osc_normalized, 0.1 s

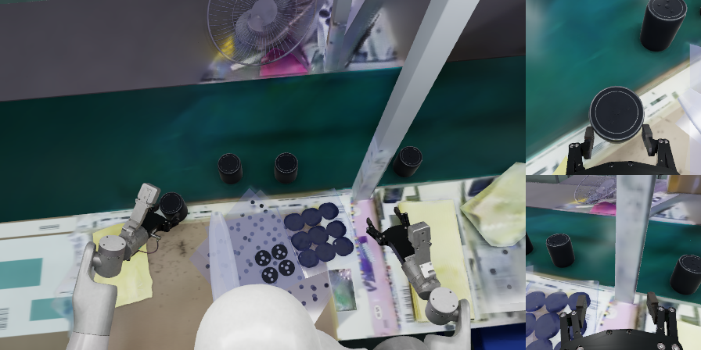R 368 -325 170, 93 25 -27, 27 -96 2, 71. L 468 254 82, 63 -35 -70, -49 -87 0, 58. Camera 33 -3 1293, 40 -2 -92, -9 -100 -2

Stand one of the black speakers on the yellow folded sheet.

[0.000, 0.000, 0.000, 0.000, 0.000, 0.000, -1.00, 0.000, 0.000, 0.000, 0.000, 0.000, 0.000, -0.63]
